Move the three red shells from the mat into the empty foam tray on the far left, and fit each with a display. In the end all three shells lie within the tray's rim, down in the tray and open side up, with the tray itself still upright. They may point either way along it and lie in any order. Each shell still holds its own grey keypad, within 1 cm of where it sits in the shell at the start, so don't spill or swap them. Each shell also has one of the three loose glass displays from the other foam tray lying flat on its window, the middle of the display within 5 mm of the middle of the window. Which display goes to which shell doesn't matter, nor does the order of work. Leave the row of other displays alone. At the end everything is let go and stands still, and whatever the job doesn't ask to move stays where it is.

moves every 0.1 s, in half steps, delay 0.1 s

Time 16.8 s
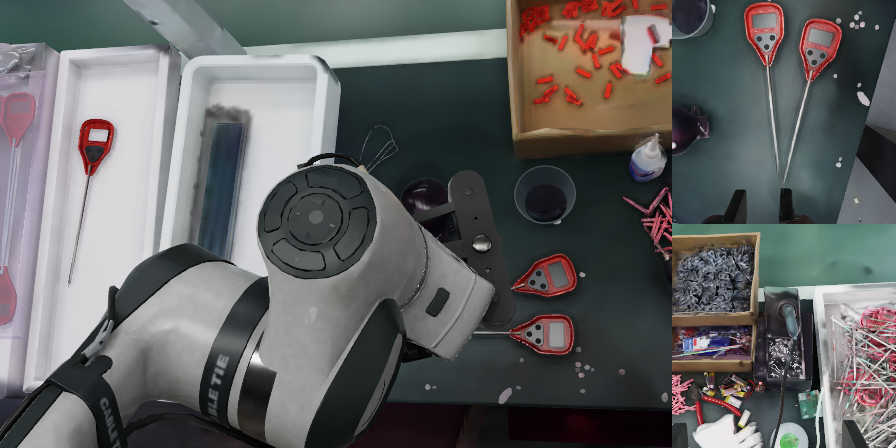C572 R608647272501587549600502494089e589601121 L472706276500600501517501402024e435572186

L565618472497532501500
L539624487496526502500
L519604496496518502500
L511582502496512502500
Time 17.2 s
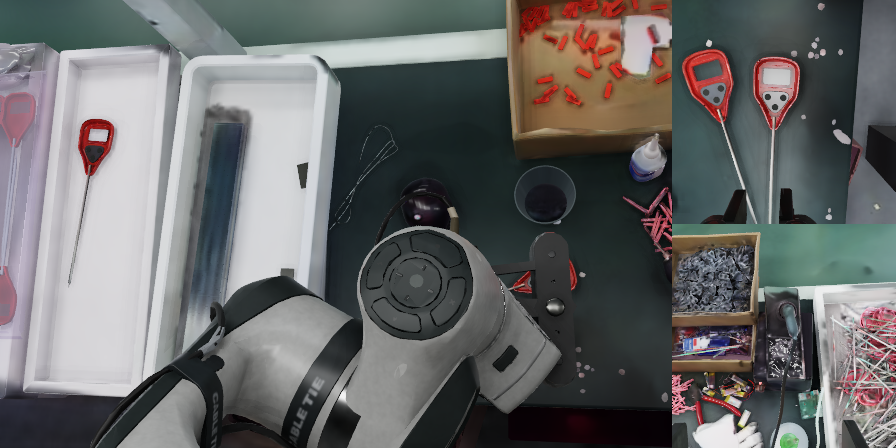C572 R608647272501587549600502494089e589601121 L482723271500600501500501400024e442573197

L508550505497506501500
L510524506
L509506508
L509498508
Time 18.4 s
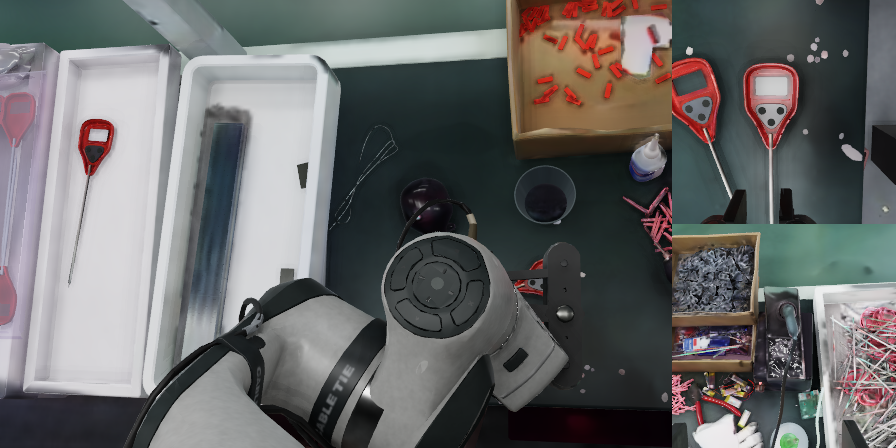C572 R608647272501587549600502494089e589601121 L483729272501600501497501400024e447575205

hold
hold
hold
hold
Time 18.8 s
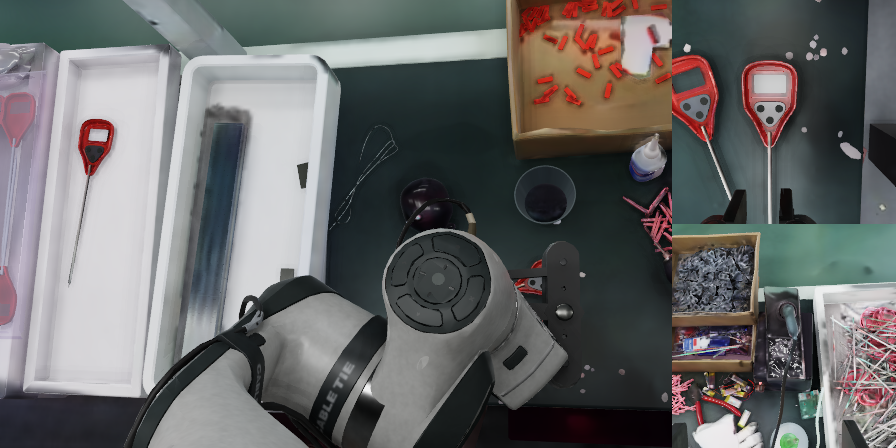C572 R608647272501587549600502494089e589601121 L483729272500600500497500400024e447575206

hold
L500518500
L500538500
L500560500
L502576504
L505576508
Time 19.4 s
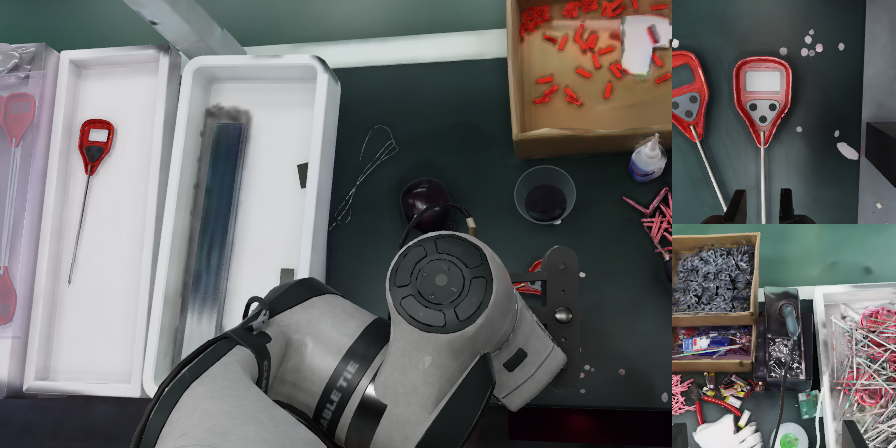C572 R608647272501587549600502494089e589601121 L483733270499600499497499400024e449576209

L506570509
L507554511
L507538511
L507526511
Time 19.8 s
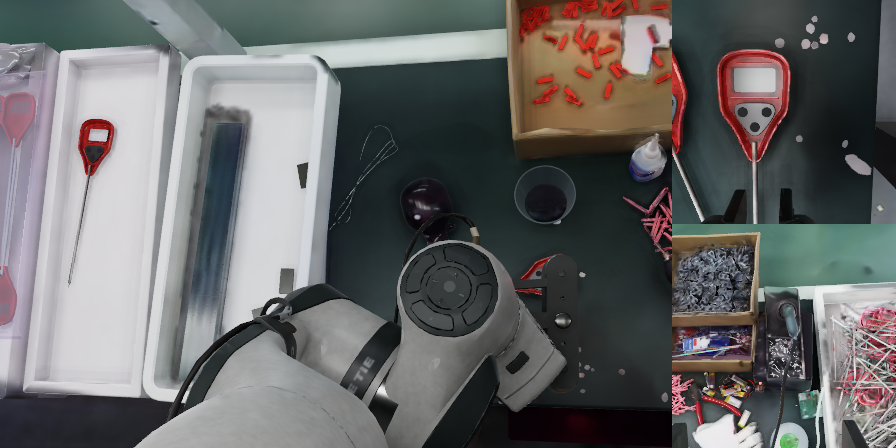C572 R608647272501587549600502494089e589601121 L482743270499600498497498400024e454580217

L508516510
L506510509
L506506509
L506504506
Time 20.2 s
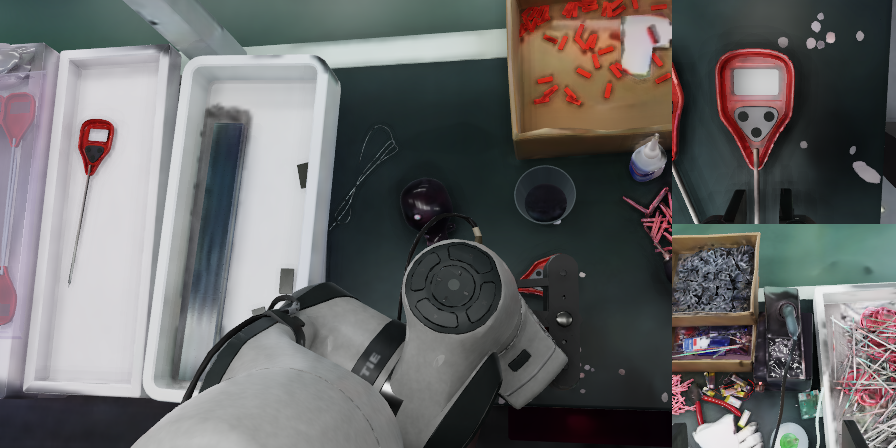C572 R608647272501587549600502494089e589601121 L482744271499600498497498400024e455581220

L506504506
L506504506
L503504502
hold
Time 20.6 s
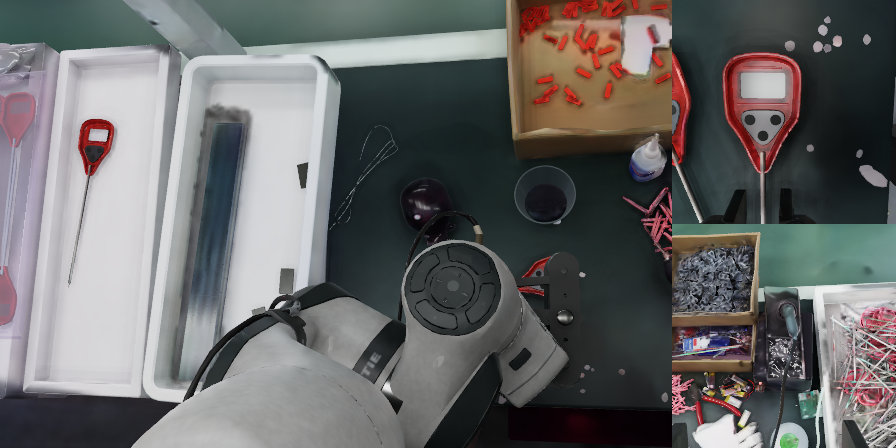C572 R608647272501587549600502494089e589601121 L483745272500600500497500400024e455581220

hold
L500500496
L499498497
hold
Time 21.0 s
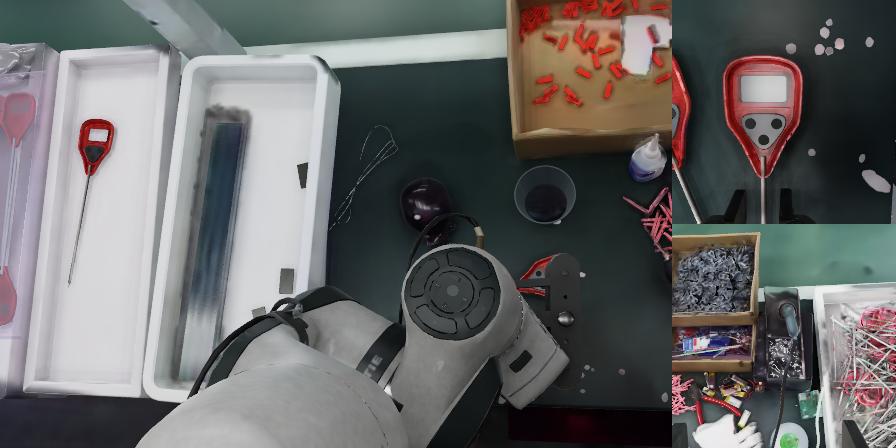C572 R608647272501587549600502494089e589601121 L483745272500600500497500400024e456582221

L497498501
L497496501
hold
hold
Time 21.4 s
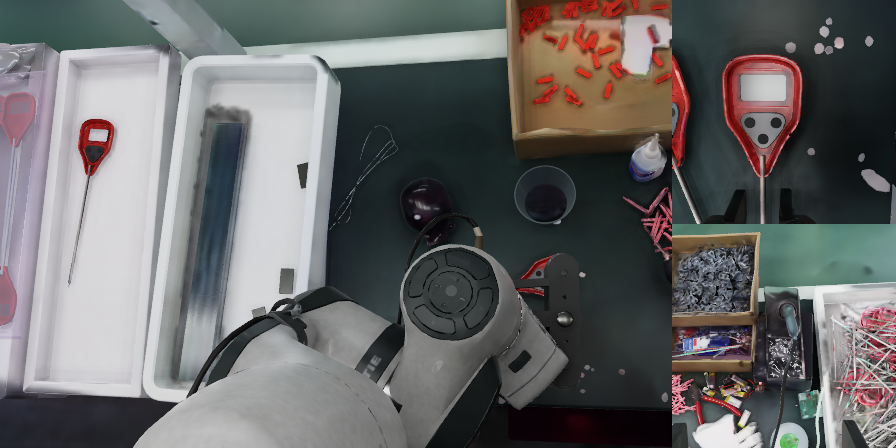C572 R608647272501587549600502494089e589601121 L483745272500600500497500400024e456582221

hold
hold
L501496498500502500485
L500496500500502500485
L498496499500500500485
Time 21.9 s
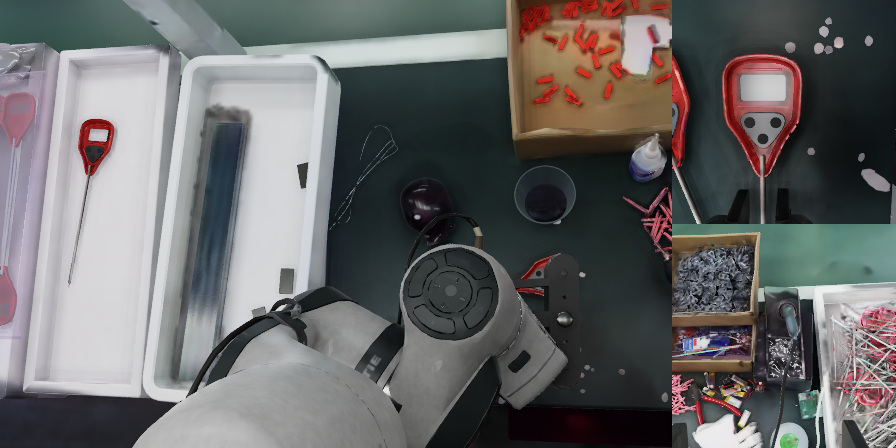C572 R608647272501587549600502494089e589601121 L483745272500600500496500400011e456582221

L498496499500500500494
L498498499500500500495
hold
hold
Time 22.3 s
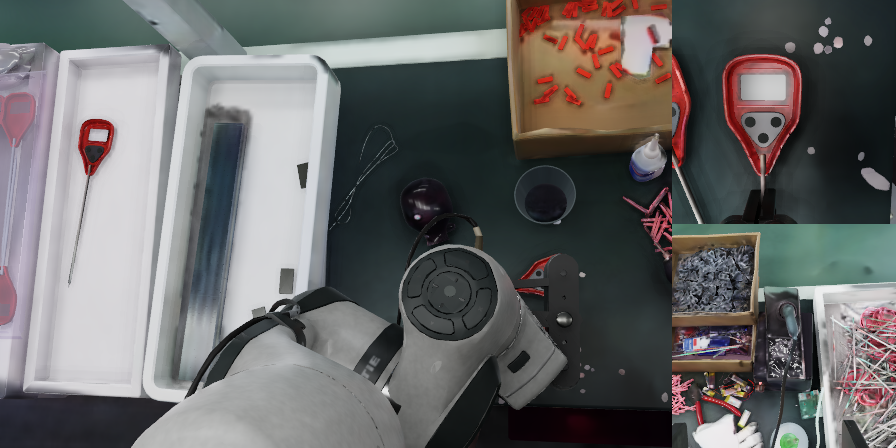C572 R608647272501587549600502494089e589601121 L483745272500600500497500400004e455581221

hold
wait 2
L500500500499500502490
hold
L500486500
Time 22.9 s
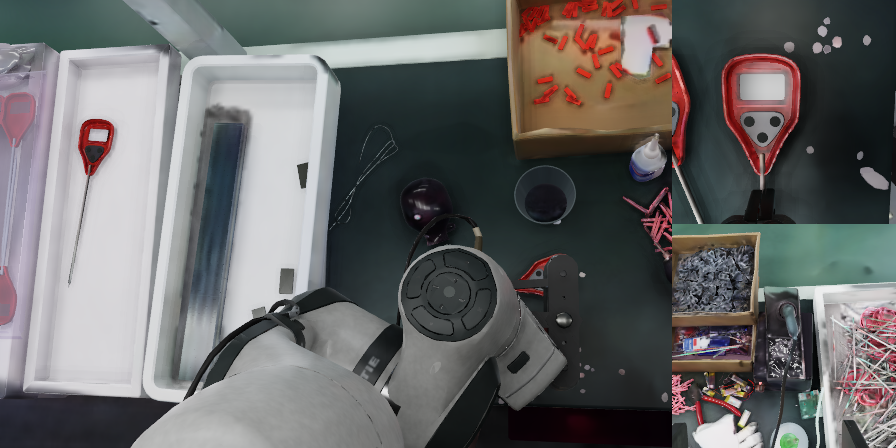C572 R608647272501587549600502494089e589601121 L483745272500600500496500400003e455581220

L500470500
L500442500
L499418497
L498414496
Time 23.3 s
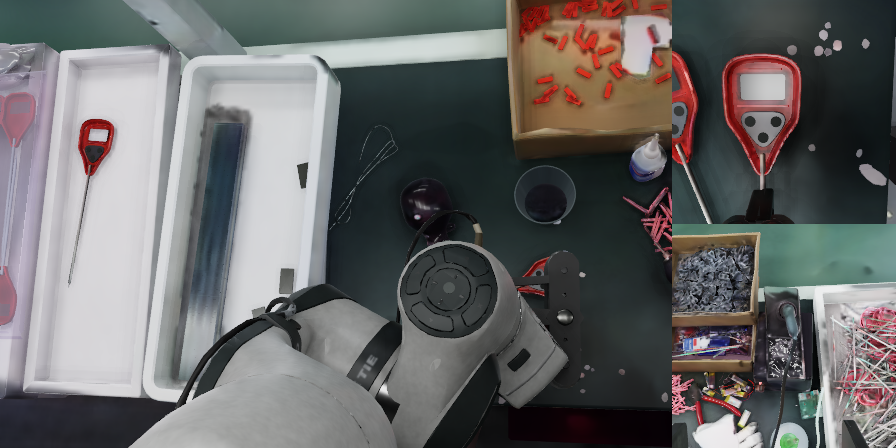C572 R608647272501587549600502494089e589601121 L484740272500600500496500400002e453579216

L497420493
L494446491
L495470490
L495490490
